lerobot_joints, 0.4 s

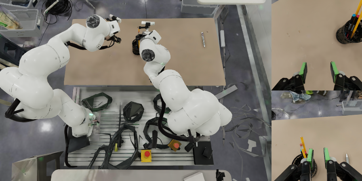R joints -42 -39 79 -141 -9 175 60, 509 -62 198, 81 -1 -58, -1 -100 0, 21. L joints -45 -16 16 -140 9 147 -8, 477 150 179, 34 -17 -93, -46 -89 0, 50. Camera -205 -1 1150, 31 1 -95, 0 -100 -1
{"right_j1.pos": -41.7, "right_j2.pos": -39.2, "right_j3.pos": 79.1, "right_j4.pos": -141.1, "right_j5.pos": -8.9, "right_j6.pos": 174.6, "right_j7.pos": 59.8, "right_grip.pos": 26, "left_j1.pos": -45.0, "left_j2.pos": -15.7, "left_j3.pos": 16.0, "left_j4.pos": -139.8, "left_j5.pos": 9.1, "left_j6.pos": 146.9, "left_j7.pos": -8.0, "left_grip.pos": 63}

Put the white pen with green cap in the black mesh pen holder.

{"right_j1.pos": -26.5, "right_j2.pos": -19.6, "right_j3.pos": 53.4, "right_j4.pos": -143.3, "right_j5.pos": -8.8, "right_j6.pos": 164.4, "right_j7.pos": 38.7, "right_grip.pos": 35, "left_j1.pos": -46.9, "left_j2.pos": -9.7, "left_j3.pos": 10.5, "left_j4.pos": -121.4, "left_j5.pos": 8.1, "left_j6.pos": 131.1, "left_j7.pos": -16.7, "left_grip.pos": 62}
